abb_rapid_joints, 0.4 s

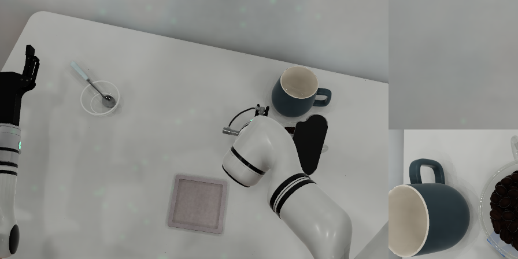R joints 62 127 -117 -35 5 52 156, 496 -80 38, 55 -7 -83, -83 4 -55, 3. L joints -26 -119 31 -2 31 78 -10, 474 393 193, 97 21 16, 20 -98 6, 62. Camera 119 -14 803, 41 8 -91, 19 -98 0
T_ROB_R: MoveAbsJ [61.8,126.9,-117.1,-34.6,4.8,51.8,155.6], vmax, fine, tool0;
T_ROB_R: g_MoveTo 3.0;
T_ROB_L: MoveAbsJ [-25.8,-119.3,30.7,-2.2,31.2,77.9,-10.2], vmax, fine, tool0;
T_ROB_L: g_MoveTo 62.0;

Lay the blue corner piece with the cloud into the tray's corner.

T_ROB_R: MoveAbsJ [62.9,128.2,-124.3,-28.7,3.3,46.9,170.4], vmax, fine, tool0;
T_ROB_R: g_MoveTo 1.9;
